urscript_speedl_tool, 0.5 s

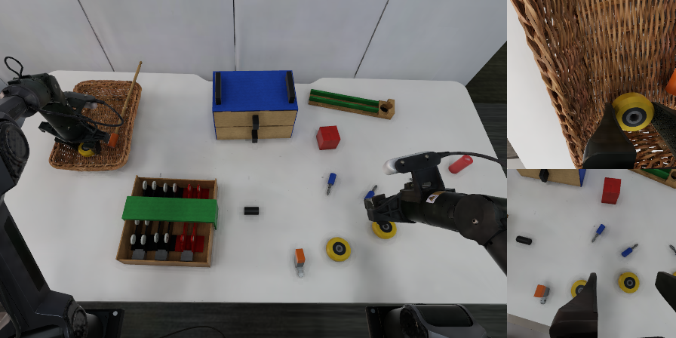R 290 550 232, -14 87 47, 96 0 27, 75. L -420 685 428, -3 100 3, 99 4 -15, 46. Camera 733, 3 88 47, 100 -3 0

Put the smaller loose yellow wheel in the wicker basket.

speedl(in_tool([0.000, 0.000, 0.000, 0.00, 0.00, 0.00]), a=5) # right
rq_move(61) # right
speedl(in_tool([-0.001, 0.002, 0.014, 0.00, 0.00, -0.01]), a=5) # left
rq_move(254) # left
